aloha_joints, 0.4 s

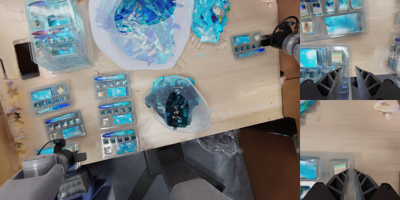R joints -15 -39 -39 -44 110 18 14, 535 -492 37, 50 0 -87, 0 -100 0, 5. L joints -51 -38 113 -115 -123 19 5, 226 395 83, 0 0 -100, -8 -100 0, 21. Camera 334 126 889, 4 -8 -100, -22 -97 7
[-0.897, -0.668, 1.966, -2.014, -2.143, 0.329, 0.091, 0.25, -0.254, -0.676, -0.688, -0.770, 1.917, 0.322, 0.247, 0.06]

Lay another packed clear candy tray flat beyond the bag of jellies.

[-0.876, -0.660, 1.949, -1.994, -2.140, 0.333, 0.088, 0.27, -0.263, -0.684, -0.686, -0.755, 1.921, 0.320, 0.253, 0.01]
